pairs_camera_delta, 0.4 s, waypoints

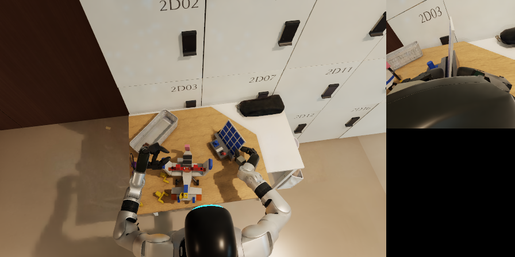R 201 93 1112, -53 -65 54, 82 -24 51, 18, tips -29 71 129, -27 95 124, -56 43 54. L -90 95 917, 99 -13 5, -11 -95 -30, 16, tips 6 72 129, 2 93 130, 43 42 58. Camera 1115, 0 -47 -88

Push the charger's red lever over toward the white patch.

R: position x=+3 y=+12 z=-43 rotation rx=+2.0 ry=+6.5 rz=-8.1 grip=+31 thumb thumb_x=-1 thumb_y=-7 thumb_z=+1 index index_x=-2 index_y=+6 index_z=+2 | L: position x=+0 y=+0 z=+0 rotation rx=+0.1 ry=+0.0 rz=-0.1 grip=+6 thumb thumb_x=+0 thumb_y=+1 thumb_z=+0 index index_x=+0 index_y=-1 index_z=+0
